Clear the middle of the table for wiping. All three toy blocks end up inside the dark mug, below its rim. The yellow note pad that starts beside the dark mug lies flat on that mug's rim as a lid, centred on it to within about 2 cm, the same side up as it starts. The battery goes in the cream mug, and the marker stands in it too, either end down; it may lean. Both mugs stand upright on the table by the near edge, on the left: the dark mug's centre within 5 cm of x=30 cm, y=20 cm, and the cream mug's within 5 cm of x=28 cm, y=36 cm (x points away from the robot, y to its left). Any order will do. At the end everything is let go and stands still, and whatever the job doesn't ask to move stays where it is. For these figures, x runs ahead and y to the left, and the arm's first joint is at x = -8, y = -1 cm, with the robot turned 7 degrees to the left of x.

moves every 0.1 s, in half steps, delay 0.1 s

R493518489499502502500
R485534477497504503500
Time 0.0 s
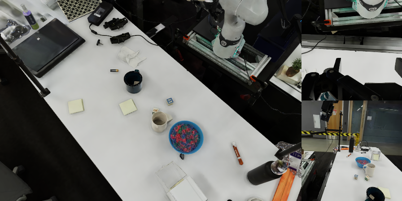C563 R560685447515595529571510430088e635625507

R476558464495508503500
R470576454493512505500
R472580453493512505500
R473582451493514505500
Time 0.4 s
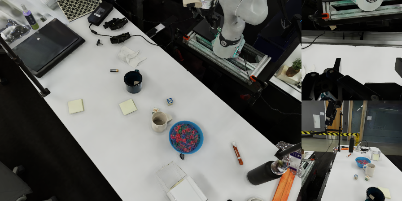C563 R555694442513596526569510428088e633624505

R471580450492514504500
R470582449491514505500
R480560462493512505500
R480560462495512503500
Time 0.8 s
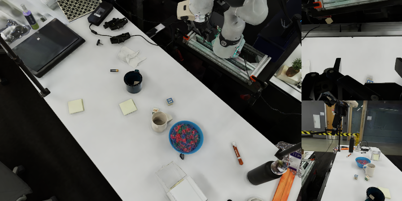C563 R551705435512597523565509425088e629622501

R477564459493514505500
R472574453492514506500
R480558465495512503500
R480562465495512503500
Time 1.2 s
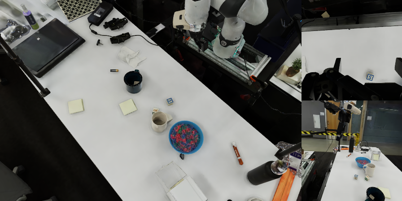C563 R547714430511597519562509422088e625620497

R477566459493514505500
R472574453492514506500
R480558465495512503500
R478562464495512503500
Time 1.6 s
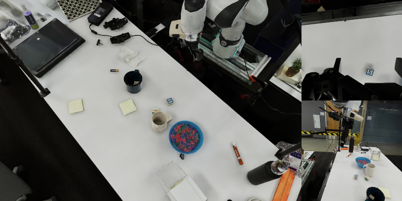C563 R543723424509598516558508419088e619619492

R474566460493514505500
R470574454491514505500
R479560466495512503500
R479564466495512503500
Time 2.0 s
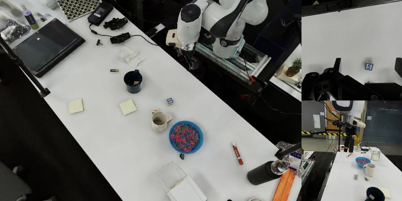C563 R539733418508599513554507416088e614618486

R474566463493512505500
R471574457491514505500
R477560468495512503500
R477564468495512503500
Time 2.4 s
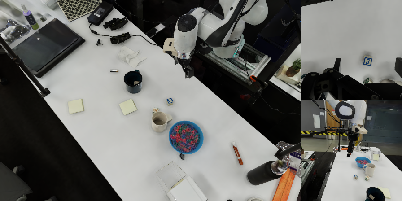C563 R536742413506599510551505414088e607619480

R474566463493514505500
R469574456492514504500
R477558465495512503500
R474562465495512503500
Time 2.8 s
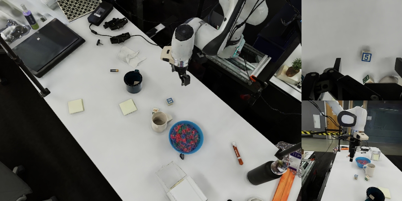C563 R533752408504600507547504412088e601620474

R471566460493514505500
R466574453492514504500
R473558464495512503500
R476560469496510502500
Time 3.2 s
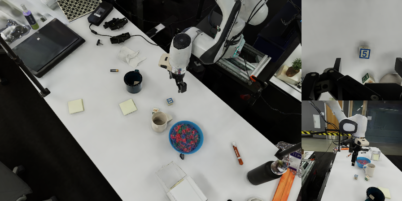C563 R529762403502600504543502410088e594622467

R478558474496510502500
R481554476495510503500
R484550479495510503500
R487542481496508502500
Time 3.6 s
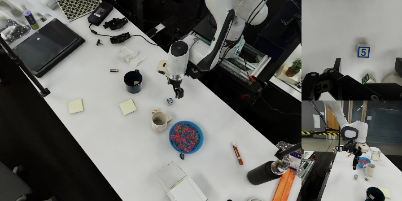C563 R527770400501600502540501408088e588625462

R489534485496506502500
R492526488497506500500
R492522491
R494520492
